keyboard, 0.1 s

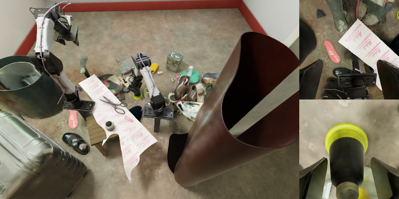R -122 1186 871, -34 93 11, 31 0 95, 68. L -507 650 858, 6 88 47, 99 -1 -12, 87. Camera 1264, 0 84 55, 100 0 0

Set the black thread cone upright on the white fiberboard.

R> x42
